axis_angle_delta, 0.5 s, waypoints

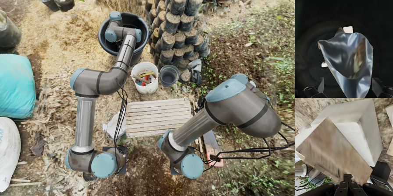R 314 -313 158, -58 75 -31, -57 -65 -50, 0. L 826 218 59, -18 0 -98, -98 7 18, 88. Camera 117 2 1096, 29 1 -96, 1 -100 0

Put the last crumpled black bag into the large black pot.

right position: 0.0 0.0 0.0; gripper: 0.0
left position: -1.0 0.0 13.6; rotation: 0.01 -1.00 0.00 6.3
